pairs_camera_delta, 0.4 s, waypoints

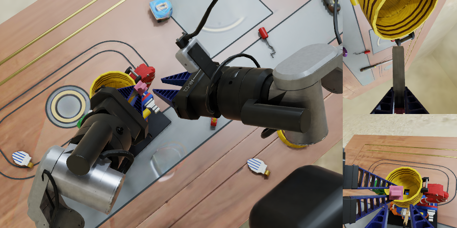R -19 -53 893, -78 -15 61, 51 -71 48, 28. L -73 -44 943, 20 -48 86, -66 -71 -25, 14. Camera 1201, 0 -34 -94

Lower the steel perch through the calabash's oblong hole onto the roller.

R: position x=+0 y=+0 z=+0 grip=+1 | L: position x=-4 y=-11 z=-3 rotation rx=+1.8 ry=+1.5 rz=-2.9 grip=-14
